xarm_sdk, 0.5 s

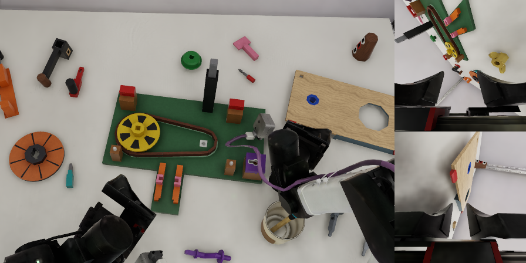R 383 -298 38, 80 -46 -39, 32 -22 92, 38. L 216 148 108, 68 -30 -67, -50 48 -72, 91. Camera -12 22 863, 44 -4 -90, -1 -100 4
right.set_servo_cartesian([383.1, -298.3, 38.0, 113.2, -1.8, 59.5])
right.set_gripper_position(354)
left.set_servo_cartesian([215.7, 147.6, 107.5, -132.9, 10.0, -123.0])
left.set_gripper_position(850)

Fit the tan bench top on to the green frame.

right.set_servo_cartesian([400.0, -305.7, 27.7, 114.6, -1.1, 58.4])
right.set_gripper_position(299)
